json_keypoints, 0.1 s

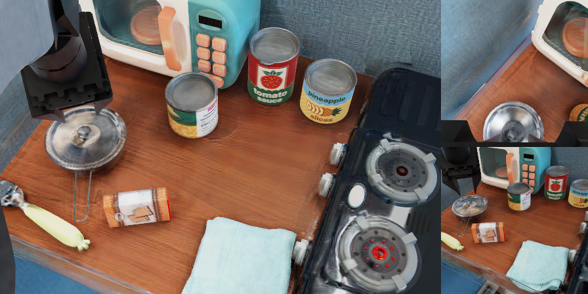R 325 163 75, 40 31 -87, 63 -78 1, 37. Camera 7 -145 579, 54 22 -81, 37 -93 0
{"arm": {"points": [277.0, 125.8, 178.8, 306.7, 184.6, 74.5, 342.3, 140.4, 75.2]}}

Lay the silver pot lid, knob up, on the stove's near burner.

{"arm": {"points": [280.3, 127.6, 166.7, 306.2, 184.1, 60.3, 341.6, 140.2, 60.5]}}
